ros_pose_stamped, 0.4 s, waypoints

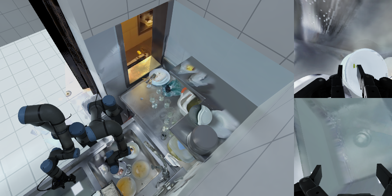R 263 -515 428, 45 -10 -89, -44 -89 -12, 88. L 311 -129 128, -44 24 -87, 0 96 27, 26. Camera 755 -151 1900, -33 39 -86, 75 66 1
right_pose: {position: {x: 0.2630, y: -0.5152, z: 0.4281}, orientation: {x: -0.942, y: 0.234, z: -0.239, w: 0.005}}
right_gripper: {position: 0.0875}
left_pose: {position: {x: 0.3105, y: -0.1288, z: 0.1275}, orientation: {x: 0.033, y: -0.965, z: -0.133, w: 0.222}}
left_gripper: {position: 0.0258}

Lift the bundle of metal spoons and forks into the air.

right_pose: {position: {x: 0.2629, y: -0.5151, z: 0.4280}, orientation: {x: -0.942, y: 0.234, z: -0.239, w: 0.005}}
right_gripper: {position: 0.0876}
left_pose: {position: {x: 0.3735, y: -0.0378, z: 0.2481}, orientation: {x: 0.181, y: -0.950, z: -0.066, w: 0.246}}
left_gripper: {position: 0.0265}
